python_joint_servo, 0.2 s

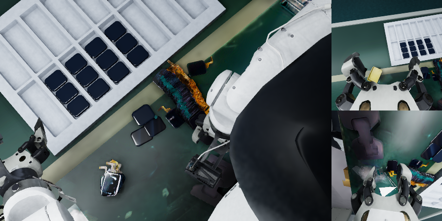R joints -10 -51 -23 -121 -37 -16 61, 215 -72 49, -6 18 -98, 95 31 0, 58. L joints 88 -58 -82 -127 63 17 -56, 458 247 219, 82 -11 -56, -14 -99 -1, 120. Camera 171 104 1068, 16 -14 -98, -65 -76 0
right.servo_j([-0.178, -0.887, -0.396, -2.110, -0.651, -0.271, 1.066])
right.gripper.move(0.058)
left.servo_j([1.536, -1.010, -1.431, -2.225, 1.098, 0.302, -0.981])
left.gripper.move(0.120)

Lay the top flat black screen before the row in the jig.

right.servo_j([-0.171, -0.885, -0.391, -2.085, -0.642, -0.291, 1.062])
right.gripper.move(0.046)
